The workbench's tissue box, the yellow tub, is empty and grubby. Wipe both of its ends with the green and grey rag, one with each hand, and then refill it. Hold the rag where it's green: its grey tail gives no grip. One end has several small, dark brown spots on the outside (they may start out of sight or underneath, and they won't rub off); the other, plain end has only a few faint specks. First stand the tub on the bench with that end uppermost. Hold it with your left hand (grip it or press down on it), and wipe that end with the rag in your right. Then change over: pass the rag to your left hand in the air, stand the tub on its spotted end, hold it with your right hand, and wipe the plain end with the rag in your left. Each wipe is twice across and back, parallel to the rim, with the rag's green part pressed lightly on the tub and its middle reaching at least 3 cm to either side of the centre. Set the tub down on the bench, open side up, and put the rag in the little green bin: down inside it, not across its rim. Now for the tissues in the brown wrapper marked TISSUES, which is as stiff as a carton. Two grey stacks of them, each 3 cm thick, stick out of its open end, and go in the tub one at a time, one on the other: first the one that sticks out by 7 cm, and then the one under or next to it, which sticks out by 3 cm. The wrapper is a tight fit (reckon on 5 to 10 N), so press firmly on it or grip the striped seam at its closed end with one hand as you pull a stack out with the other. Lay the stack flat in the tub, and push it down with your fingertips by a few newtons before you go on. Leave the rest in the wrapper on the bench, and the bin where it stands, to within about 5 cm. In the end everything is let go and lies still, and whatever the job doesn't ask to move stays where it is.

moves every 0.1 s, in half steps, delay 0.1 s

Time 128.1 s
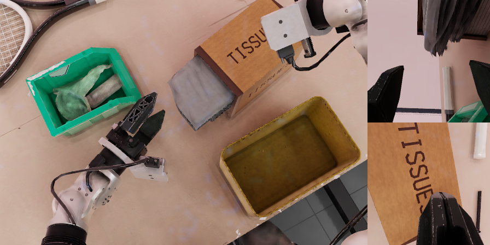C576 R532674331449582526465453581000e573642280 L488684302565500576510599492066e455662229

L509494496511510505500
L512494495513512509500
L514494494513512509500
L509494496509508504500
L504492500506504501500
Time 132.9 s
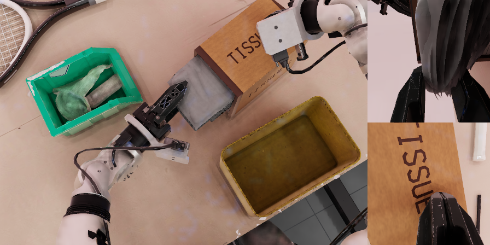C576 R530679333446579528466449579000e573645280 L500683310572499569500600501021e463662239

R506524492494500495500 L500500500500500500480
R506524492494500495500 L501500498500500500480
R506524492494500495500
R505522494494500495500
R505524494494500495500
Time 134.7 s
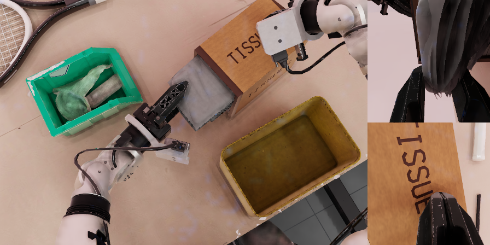C576 R530679333446579529466449579000e573645280 L500683309572498569501600502022e462662239

R513526497494500495500 L468500475
R514526498494502495500 L461502467
R513526497494502495500 L452502462
R513526497493504492500 L453502459
R513526496493504492500 L452500458
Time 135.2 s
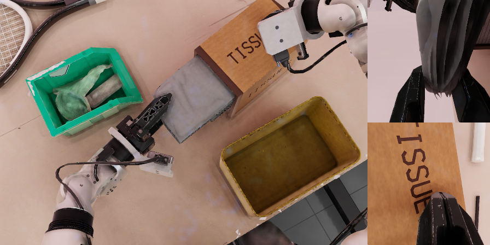C576 R530679333445578528466448578000e572645280 L492683303572498569501600501022e457661233

R513526496493504492500 L447500458
R513526496493504492500 L450500457
R513526496493504492500 L448502456
R513526496493504492500 L445502457
R515526496493502492500 L448502461
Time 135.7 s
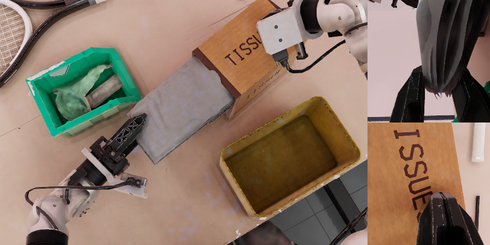C576 R530679333445579528466448578000e572645280 L482683295573498569501600502022e452659227

R515526496493502492500 L458504468
R516526495493504492500 L468506475
R516526495495504493500 L471506481
R516526495495504493500 L477500484
R516526495493504492500 L479500485
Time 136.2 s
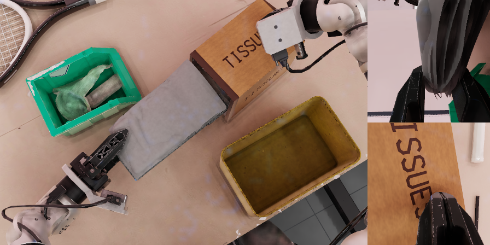C576 R530679334445578528466448578000e572645280 L475683289573498569501600502022e450657223

R516526495493504492500 L483502489
R518526496493504492500 L487498491
R516526495492504494500 L484494492
R516526495493504492500 L485490490
R516526495493504492500 L487488491
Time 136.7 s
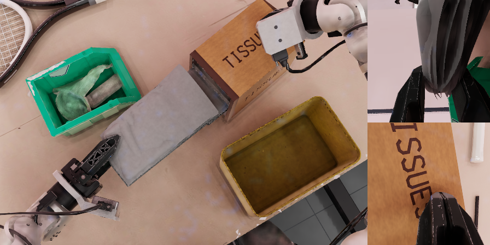C576 R530679334445578528466448578000e572645280 L472683287572499569500600501022e449656222

R516526495493504492500 L491490496
R516526495493504492500 L495494497
R516526495493504492500 L496494500
R516526495493504492500 L497494501
R516526495493504492500 L497496501
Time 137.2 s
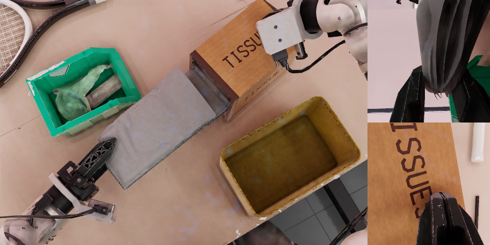C576 R530679334445578528466448578000e572645280 L471682286573499569501600501022e448655221

R516526495493504492500 L495496502
R516526495493502492500 L495496502
R516526495493502492500 L495498502
R516526495493502492500
R516526495493504492500
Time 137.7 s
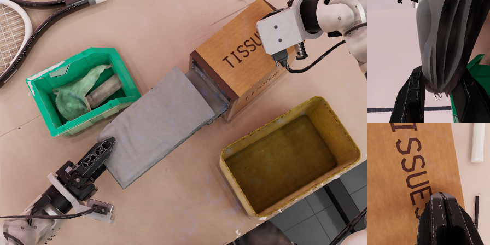C576 R530679334445578528466448578000e572645280 L470681286572498569501600502022e448655221

R516526495493504492500
R516526495493504492500
R516526495493504492500
R516526495493504492500
R516526495493504492500 L520488479495510502490
R516526495493504492500 L538478456492518503490
R516526495493504492500 L554466442490524502490
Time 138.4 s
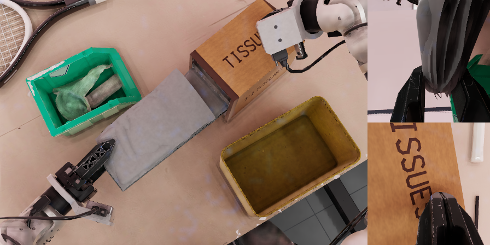C576 R530679334445578528466448578000e572645280 L471680284574501567498600500022e447654220

R516526495493502492500 L563464444489522504490
R516526495493502492500 L568464449489520508490
R516526495493502492500 L572464453490520506490
R516526495493504492500 L580464470492516512490
R516526495493504492500 L582464487494510517490
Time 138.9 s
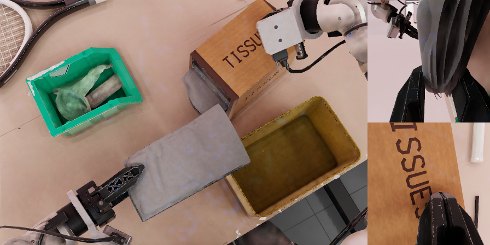C576 R530679334445578528466448578000e572645280 L484674272583512554491599492022e444646211

R516526495493504492500 L582464496494506517490
R516526495493504492500 L579468508495500520490
R516526495493504492500 L576470518494494521490
R516526495493504492500 L577472525495492524490
R516526495493504492500 L576470522491492522490
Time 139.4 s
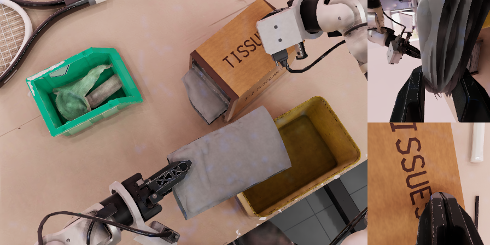C576 R530679334445578528466448578000e572645280 L499667273582527550475596490022e444641212

R516526495493504492500 L573468519488492523490e513508564
R516526495493502492500 L569468514487492522490e521504575
R516526495493502492500 L569464510485494521490
R516526495493502492500 L565462508482494522490
R516526495493504492500 L559466507479492521490
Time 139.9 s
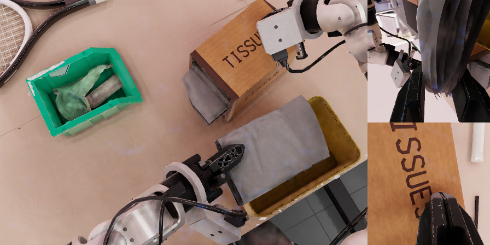C576 R530679334445578528466448578000e572645280 L517659277575544550458589483022e448641227

R516526495493504492500 L552506508479492516490
R514526494493504492500 L541544512483490512490
R516526495493504492500 L524576514489492508490
R516526495493504492500 L510580516499494506490
R516526495493502492500 L501558512
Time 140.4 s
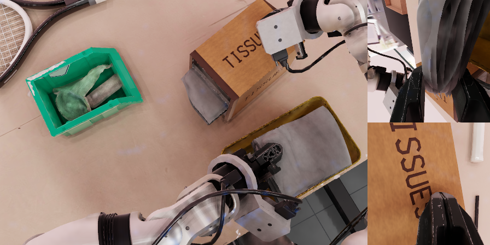C576 R530679334445578528466448578000e572645280 L530663277568560543448580471022e458638243

R516526495493502492500 L504552511e505540503
R516526495493502492500 L504550509e506542501
R516526495493504492500 L504552509
R516526495493504492500 L504528506
R514526494493504492500 L507522504
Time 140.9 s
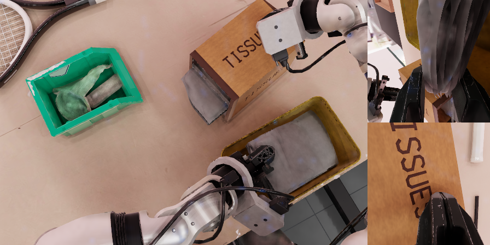C576 R530679334445578528466447578000e572645280 L530676278566561545448580470022e460646243

R516526495493504492500 L507522504
R516526495493504492500 L507526504
R516526495493502492500 L504520504
R516526495493502492500 L505516503
R516526495493502492500 L506514501
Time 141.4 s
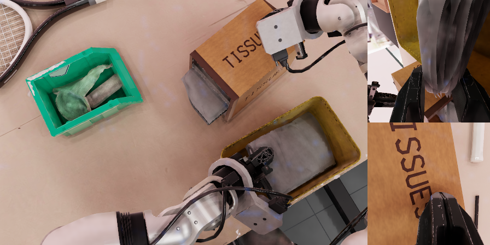C576 R530679334445578528466448578000e572645280 L530681279566560545447580470022e461649244

R516526495493504492500 L506514501
R514526494493504492500 L506514501
R514526494493504492500 L504510500
R516526495493504492500 L505506498
R516526495493502492500 L504502497
